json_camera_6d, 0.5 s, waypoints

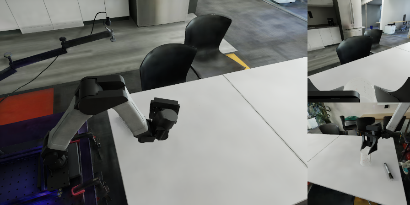R 46 33 886, 12 -63 76, 99 15 -4, 69. Camera 773, 2 -69 -73
{"arm": {"position": [0.046, 0.033, 0.886], "rotation": [0.091, -0.758, -0.646, 0.988, 0.150, -0.037], "gripper": 0.069}}

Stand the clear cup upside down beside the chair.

{"arm": {"position": [0.047, 0.032, 0.884], "rotation": [0.091, -0.756, -0.648, 0.988, 0.152, -0.039], "gripper": 0.074}}
